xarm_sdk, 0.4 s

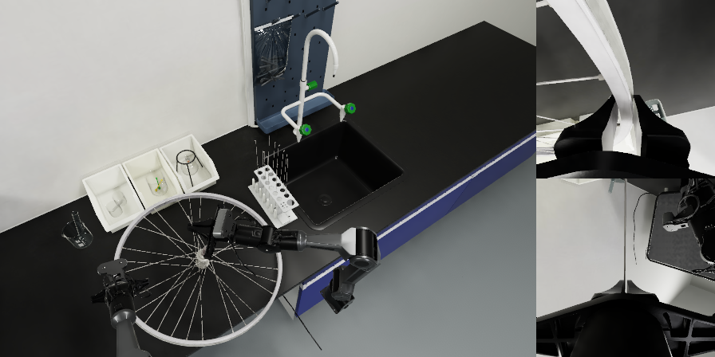R 308 37 358, 69 73 4, -72 69 -10, 3. L 377 304 133, 61 7 -79, 13 97 19, 14. Camera -236 142 1235, 51 -34 -79, -56 -83 0
right.set_servo_cartesian([307.7, 36.6, 357.9, -69.2, 83.9, -22.7])
right.set_gripper_position(31)
left.set_servo_cartesian([377.4, 303.7, 133.4, 166.7, 35.7, 164.6])
left.set_gripper_position(143)

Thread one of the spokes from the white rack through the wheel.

right.set_servo_cartesian([302.5, 50.2, 370.1, -54.4, 82.9, -6.4])
right.set_gripper_position(0)
left.set_servo_cartesian([377.4, 303.7, 133.4, 166.6, 35.8, 164.5])
left.set_gripper_position(91)
